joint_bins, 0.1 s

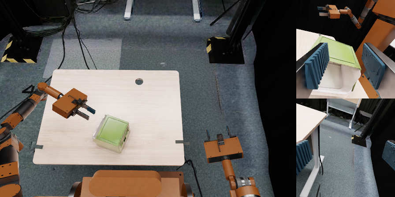R joints 71 -68 -80 -130 16 42 -7, 381 -393 146, 93 0 -36, 10 -96 27, 88. L joints -135 -61 152 -45 43 -102 -88, 447 240 194, -48 -87 -11, -82 40 41, 41. Camera -37 -47 1274, 47 0 -88, 1 -100 0

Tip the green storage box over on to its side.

128 128 128 128 128 128 128 255 132 123 116 131 139 125 112 120
